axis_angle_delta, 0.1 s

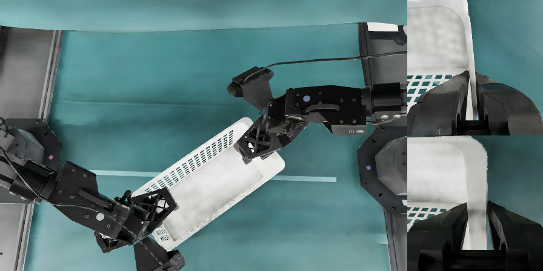R 26 -117 120, -4 10 -99, 56 -82 -11, 17. L -134 121 111, 3 -7 -100, -55 83 -7, 2. Camera -160 3 805, 29 1 -96, 2 -100 -1

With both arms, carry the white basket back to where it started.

right position: -0.1 -0.3 -1.2; rotation: -0.69 0.29 -0.66 1.5; gripper: 0.0
left position: 0.7 0.2 -1.2; rotation: 0.64 -0.71 0.28 1.3; gripper: 0.0
